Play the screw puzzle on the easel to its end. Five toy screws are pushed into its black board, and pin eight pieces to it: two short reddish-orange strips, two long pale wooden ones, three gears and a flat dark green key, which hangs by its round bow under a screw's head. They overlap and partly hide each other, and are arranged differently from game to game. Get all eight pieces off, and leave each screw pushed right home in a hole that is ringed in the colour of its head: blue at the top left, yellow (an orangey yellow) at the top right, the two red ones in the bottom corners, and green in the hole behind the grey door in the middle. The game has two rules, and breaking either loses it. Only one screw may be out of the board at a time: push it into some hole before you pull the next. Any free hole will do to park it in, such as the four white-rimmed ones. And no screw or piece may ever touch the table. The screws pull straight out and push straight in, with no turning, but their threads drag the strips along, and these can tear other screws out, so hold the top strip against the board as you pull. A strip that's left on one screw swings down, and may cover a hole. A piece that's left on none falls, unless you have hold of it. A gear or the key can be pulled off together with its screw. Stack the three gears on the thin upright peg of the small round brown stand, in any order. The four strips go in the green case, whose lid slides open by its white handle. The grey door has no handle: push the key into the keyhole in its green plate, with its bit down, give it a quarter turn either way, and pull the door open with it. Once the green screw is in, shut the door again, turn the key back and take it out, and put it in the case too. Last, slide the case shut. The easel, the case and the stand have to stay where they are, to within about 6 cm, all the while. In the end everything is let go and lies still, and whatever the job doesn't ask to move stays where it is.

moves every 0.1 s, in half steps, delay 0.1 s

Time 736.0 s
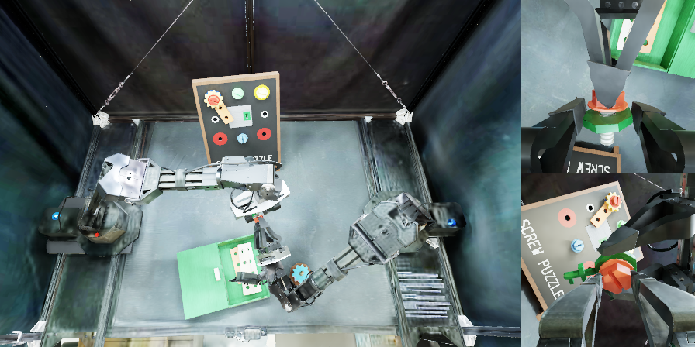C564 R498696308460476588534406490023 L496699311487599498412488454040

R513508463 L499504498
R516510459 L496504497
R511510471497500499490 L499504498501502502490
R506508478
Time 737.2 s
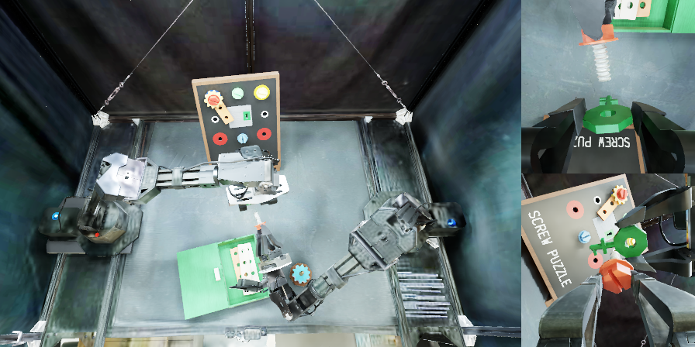C564 R499699305462480590532406493023 L494693319486598512404489475040

R491486512495502503490 L485456538520540507490
R485484522494504501490 L485456538521540509490
R472482548489510501490 L487458537520540512490
R462482567487512501490 L487458535520538512490
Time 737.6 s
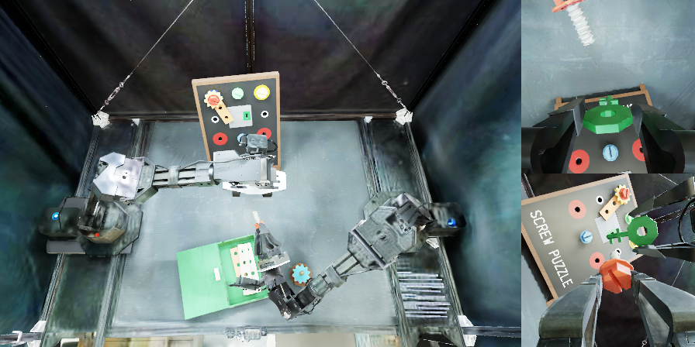C564 R498699307463482591531405494023 L491688327485595526401484498040

R468480557488510502490 L492468523514526508490
R467482560488510502490 L494472517513522507490
R464484559487510501490 L495472519511522508490
R457488567486510499490 L492470523514524508490
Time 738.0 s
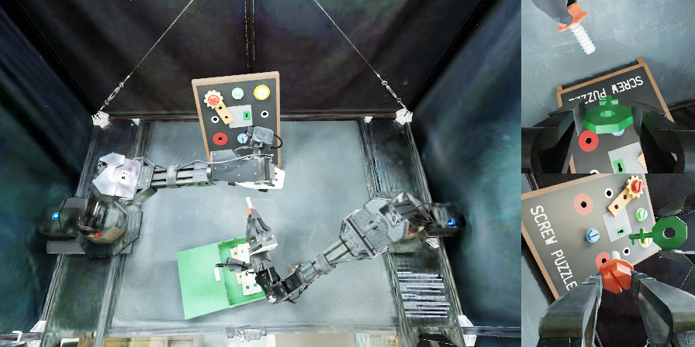C564 R492699317469488594528404498023 L489683332483592536404477513040

R470488553490508499490 L494476515510518506490
R468488553491508500490 L495476516510518506490
R462488555488510500490 L492476518510520510490
R456488568486512499490 L491470521513524511490
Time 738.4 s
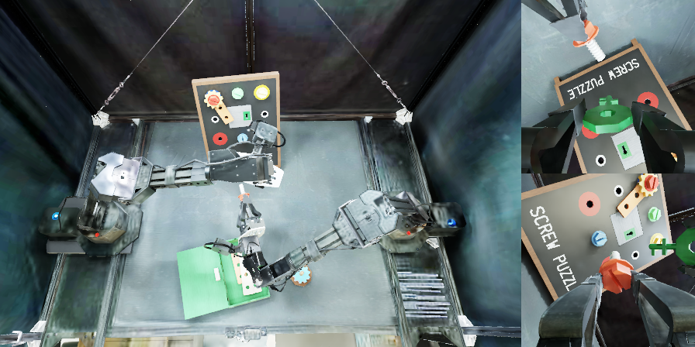C564 R486698328474496597526404503023 L488680336482588544408469524040

R469492556490510499490 L494474515511516508490
R469494554490508499490 L493474516511516508490
R462494558488508500490 L491476517511520512490
R455492567486510499490 L489476522512524516490
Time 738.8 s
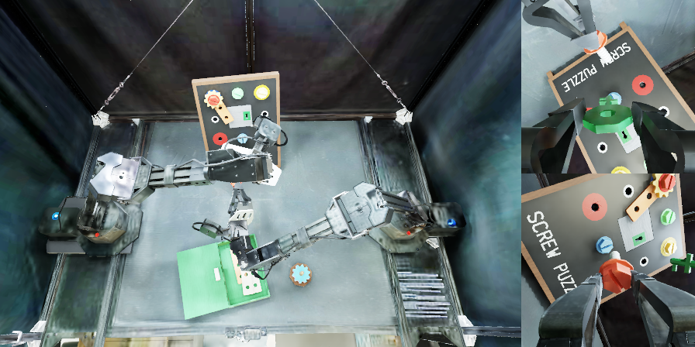C564 R481698337480503598524403508023 L487677339482585550412463530040

R469490554491508500490 L492484514510516513490
R470492558491510500490 L492482518510514513490
R463494562490510499490 L490478526511516515490
R458492569488510500490 L488476532512520518490
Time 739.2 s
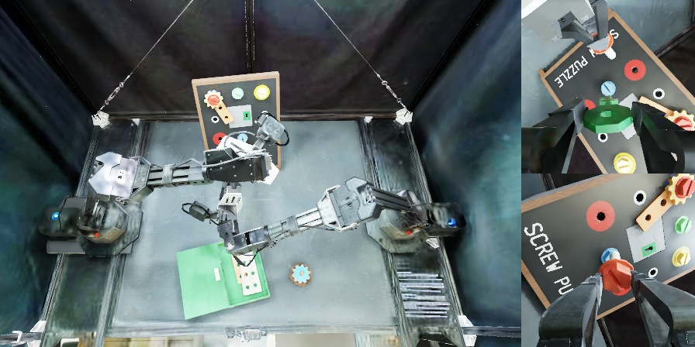C564 R475698347486510599523403513023 L486674343480581556419454538040

R471492555492508502490 L492480523510512510490
R475494562492508502490 L490476526512514516490
R471498562491508500490 L487470535514520522490
R473494550492504502490 L488474532512516518490
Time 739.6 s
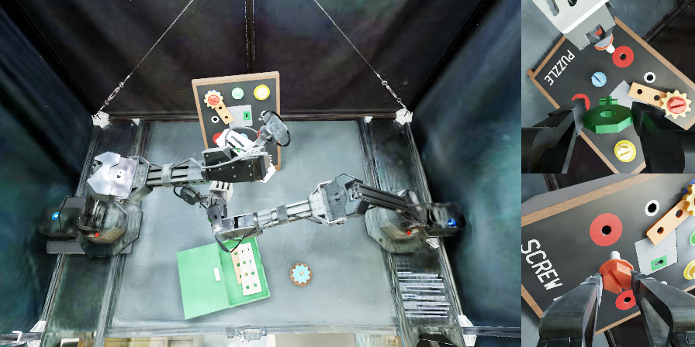C564 R470700357492516598521404517023 L484670347479575562429444543040

R483494548495504503490 L488472536512518521490
R487498542497504504490 L483468544516520528490
R490494526 L481462552516522532490
R493490516 L481458552517520534490
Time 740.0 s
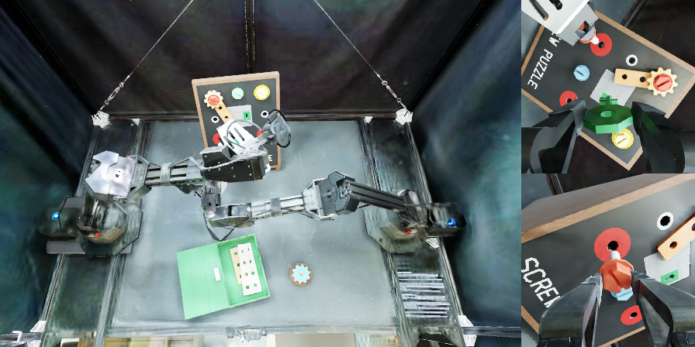C564 R468701364495519598521404520023 L482666352476568570445432548040

R496488505 L481456552518520536490
R495488503 L479458553517518539490
R494488501 L481460552516516537490
R495486503 L481464547514514533490
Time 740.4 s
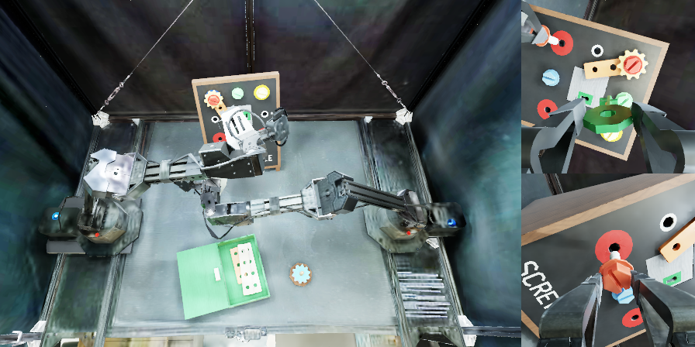C564 R468702365495519598522404520023 L479660360472556578469418548040

R497486502 L486470536512510525490
R497486502 L489474529510508522490
R497484502 L490478526508506518490
R497486502 L490480524507506517490
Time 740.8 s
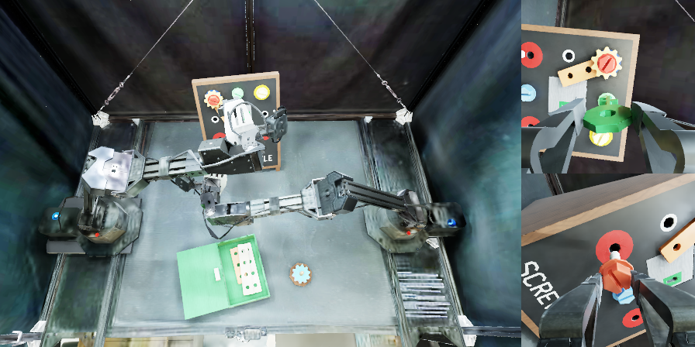C564 R467702365495519598522404520023 L477655365469547583486412545040

R497486502 L493482520507504512490
R497486502 L494484517507502512490
R497486504 L492486518507502512490
R496486505 L494490515505502509490
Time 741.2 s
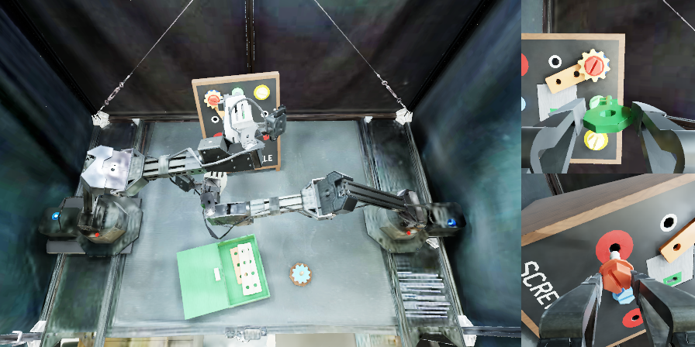C564 R467702365495519598522404520023 L476653368468543584494410544040

R497486502 L497492511505502504490
R497486502 L497492506
R497482502 L498494505
R497484502 L497494504
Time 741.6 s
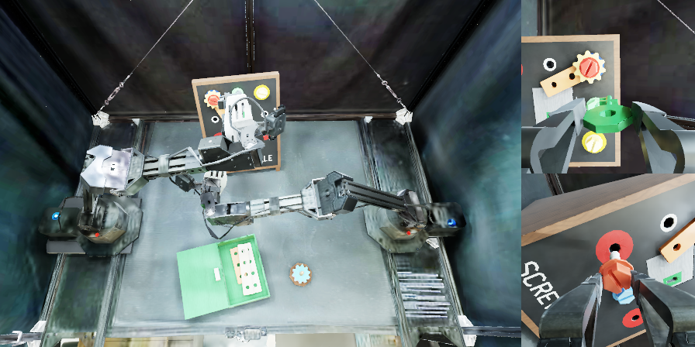C564 R467702365495519598522404520023 L476653369467541585497410543040

R497484499 L501498502
R495484496 L506504499
R496484497 L504502500
R496484497 L504502500
R496484497 L506502499
R496488497 L506502499
R496484497 L506502499
R496486497 L506502499
R496484500 L504502500
R496484497 L506502499
R496484497 L506502499
R496484500 L504502500
R496486497 L504502500
R497484499 L504502500
R496484500 L504502500
R496484500 L504502500
R496488497 L506502499
R496486497 L504502500
R496486497 L504502500
R496488497 L505504497
R496486497 L505504497
R496488497 L504504500
R497486499 L504504500
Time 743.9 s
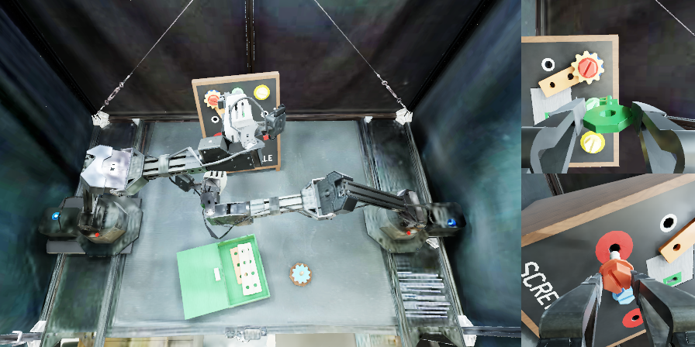C564 R467702365495519598522405520023 L476652369467541585497409542040

R497490499 L504504500
R497490499 L505504497
R496490497 L504504500
R499492498 L503504498
R499492498 L505504497
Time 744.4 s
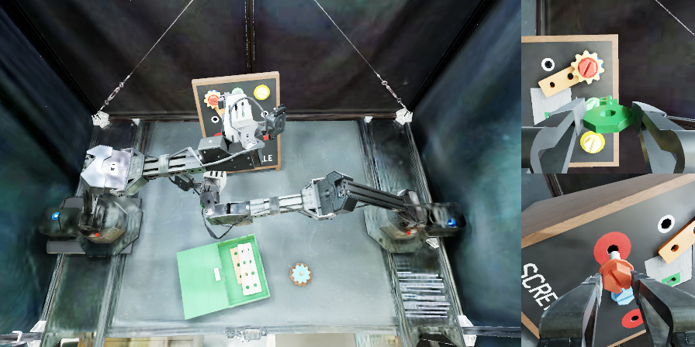C564 R467701365495519598523405520023 L476652369467541585497409542040

R500492500 L505504497
R500492504498498501490 L505506497
R504488511497500499490 L503504498
R507488517 L503504498
R507484517497502502490 L503504498
R508482514 L504504500
R507480512 L503506498
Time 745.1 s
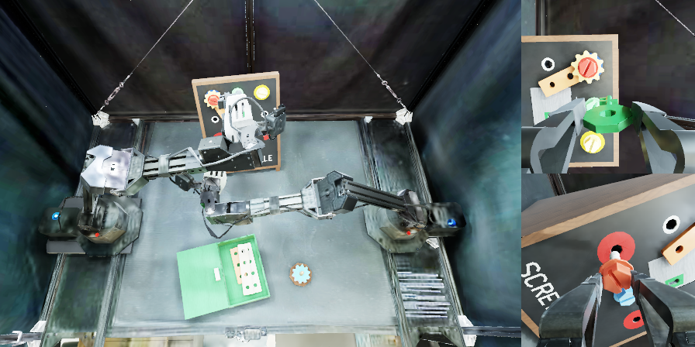C564 R467702366495521598521405522023 L476652369467541585496409542040

R503484505 L503504498
R500490500500500500490 L505504497
R500488500 L503502498
R500488500 L503504498
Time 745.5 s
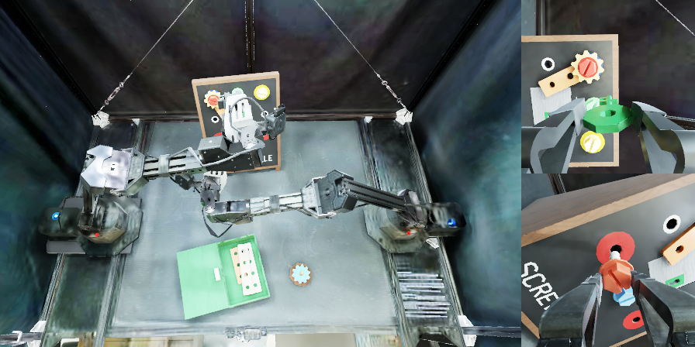C564 R467702366496521598521405522023 L476652369467541585496409542040

R501488502 L503504498
R501488502 L503504498
R501490502 L503504498
R499488503 L503504498
R501490502 L503504498
R500490500 L503504498
R501490502 L503506498
R501488502 L503502498
R499488503 L503504498
R499490503 L503504498
R499490503 L503504498
R500490500 L503504498
R500490500 L503504498
R501490502 L503504498
R501488502 L503504498
R501490502 L503504498
R501490502 L503504498
R501490502 L503504498
R501490502 L503504498
R501488502 L503504498
R500488500 L503504498
R501488502 L503504498
R500490500 L503504498
R500492500 L503504498
R500488504500500504490
R500488512
R501486513501502506490 L504502500
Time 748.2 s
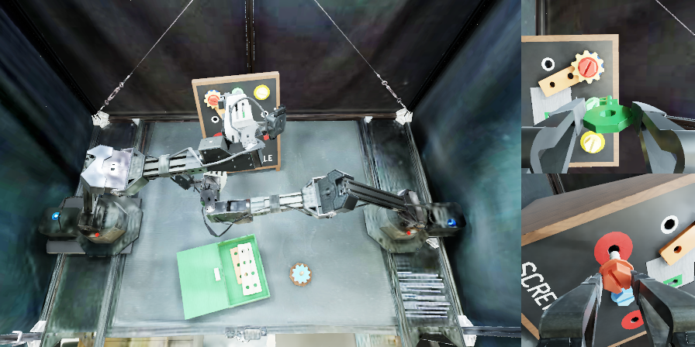C564 R467701366495522598521405522023 L476652369467541585497409542040

R502484520501502506490
R504484519501504506490
R503492517
R500498516501502502490
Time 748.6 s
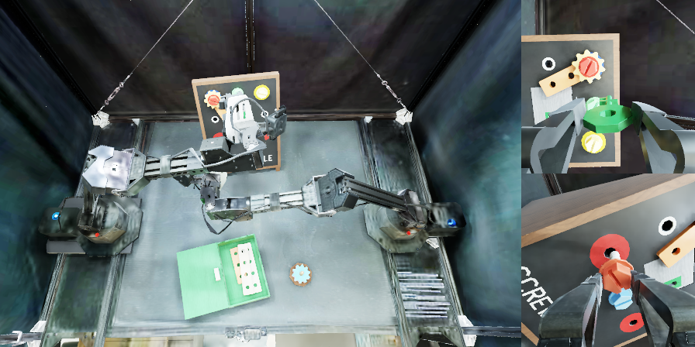C564 R468701368496521598522405522023 L477653369467540585497409542040

R500504516
R500508512
R499508514
R498508513
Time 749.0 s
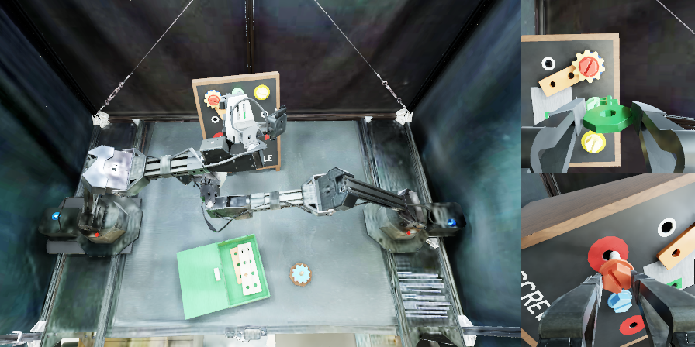C564 R468700370496522598523405522023 L477653369467540586497409541040

R498508513500502500490
R500510516
R506510515500504500490
R512508516
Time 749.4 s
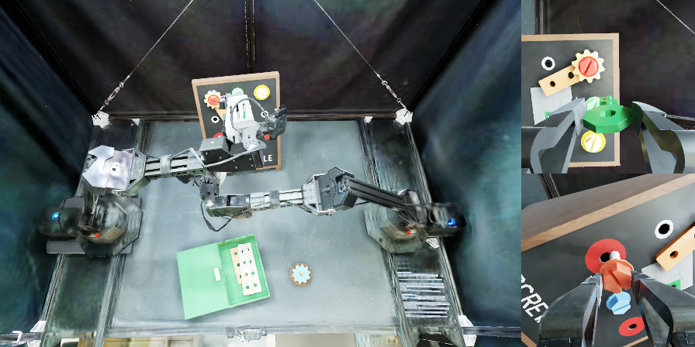C564 R467700370496522598524405522023 L477653369467540586497409541040

R512512514
R513514515
R508514514
R504516516
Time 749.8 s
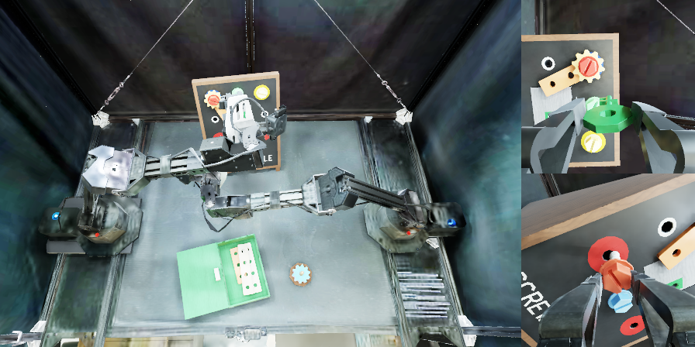C564 R468701370496521598524405522023 L477653369467540585497409542040

R503516517501504497490
R502512520497504499490
R503504521494502501490
R504504523493502499490
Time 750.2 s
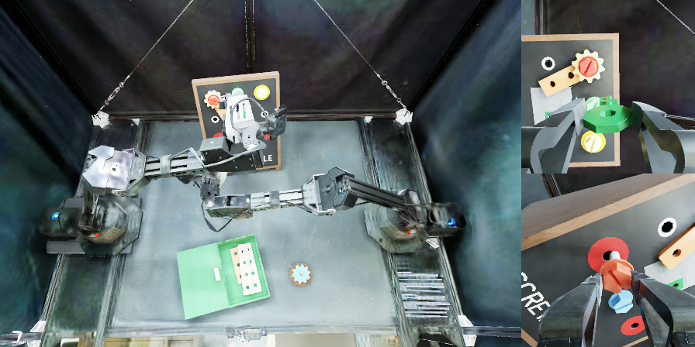C564 R467701370496522597524406523023 L477653369467540585497409542040

R507504526486500499490
R512496530477498499490
R512494525481498499490
R510492526479498500490
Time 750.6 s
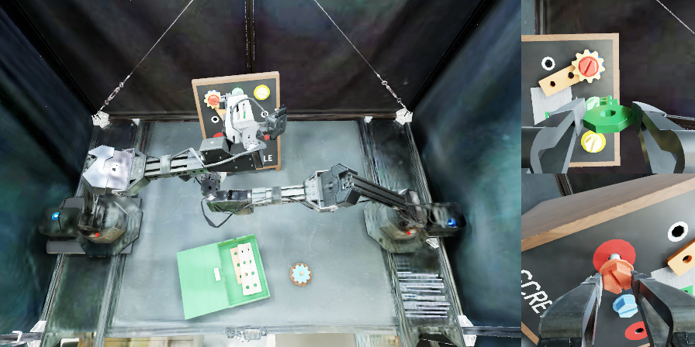C564 R467702371494532595523408532023 L477653369467540586497409542040

R509492529477496499490
R509494529478498501490
R508494527484500500490
R509494525493500499490
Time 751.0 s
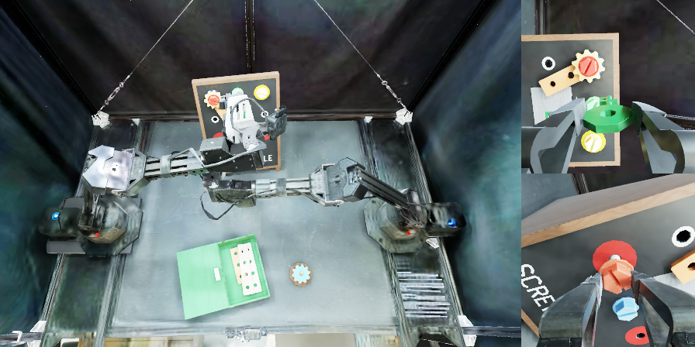C564 R467701372490544589521413545023 L477653369467540586497409542040

R509498525
R509496525
R508496523
R508496523
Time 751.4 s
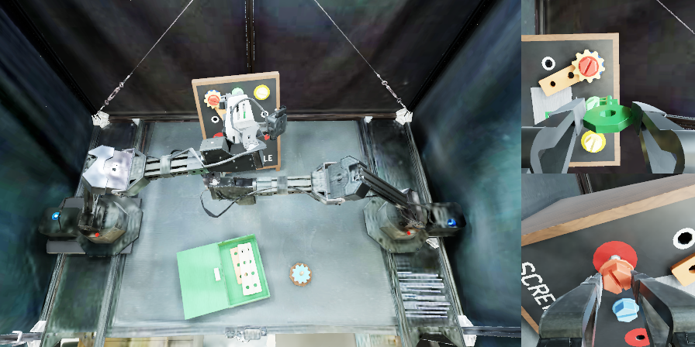C564 R467701372489546588520414547023 L477653369467540586497409542040

R509496525
R509496525
R508498523
R511496524
R509496525
R511496524
R511498524
R508498523
R509496525
R509498525
R509496525
R509496525
R511496524
R509496525
R509498525
R509496525
R509496525
R511496524
R511496524
R508496523
R506500527
R505504529
R502510533
R502514536
R502516540
R503520542
R504520539
R504516539
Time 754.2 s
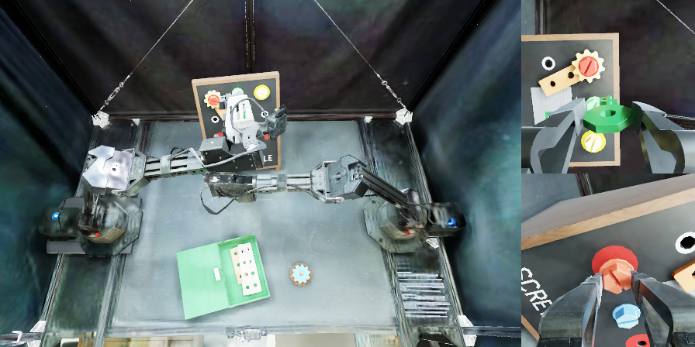C564 R467702375489546588521414547023 L477653369467540586497409542040

R503516542
R502516540
R502516540
R502516540
